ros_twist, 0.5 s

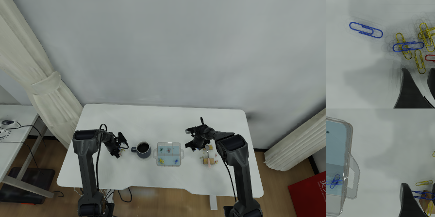R 358 -161 80, -3 -1 -100, 24 -97 1, 30. L 342 339 18, 0 0 -100, -79 -61 0, 26. Camera -84 10 1135, 57 3 -82, 4 -100 -1

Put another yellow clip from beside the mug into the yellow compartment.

right_twist: {linear: {x: -0.004, y: -0.003, z: -0.102}, angular: {x: -0.01, y: 0.01, z: 0.00}}
right_gripper: {position: 0.000}
left_twist: {linear: {x: -0.001, y: 0.000, z: -0.017}, angular: {x: -0.02, y: -0.02, z: 0.02}}
left_gripper: {position: 0.022}
